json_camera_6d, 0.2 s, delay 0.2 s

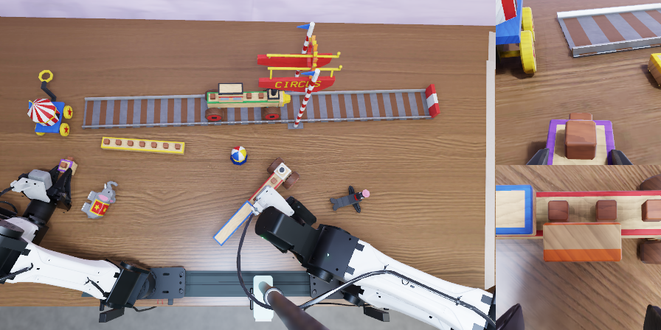R 68 108 794, -24 -23 94, 69 -72 -1, 51. L -482 17 903, 21 -83 52, 97 22 -5, 31. Camera 912, 2 -28 -96
{"right": {"position": [0.068, 0.108, 0.794], "rotation": [-0.685, -0.648, -0.332, 0.689, -0.724, -0.008], "gripper": 0.051}, "left": {"position": [-0.482, 0.017, 0.903], "rotation": [0.075, -0.513, -0.855, 0.975, 0.218, -0.046], "gripper": 0.031}}

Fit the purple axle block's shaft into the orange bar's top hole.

{"right": {"position": [0.059, 0.102, 0.817], "rotation": [-0.694, -0.637, -0.335, 0.677, -0.736, -0.003], "gripper": 0.051}, "left": {"position": [-0.482, 0.017, 0.903], "rotation": [0.074, -0.514, -0.855, 0.975, 0.218, -0.047], "gripper": 0.000}}
